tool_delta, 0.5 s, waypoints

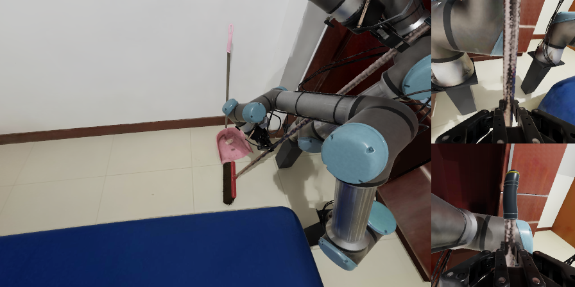R 496 293 507, 88 40 -26, -23 -12 -97, 21. L 272 811 501, 69 68 -25, -23 -12 -97, 21. Camera 1266, 0 84 54, 100 0 0

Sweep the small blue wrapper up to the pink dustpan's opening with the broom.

R510521521492500503479 L516506517493500506479
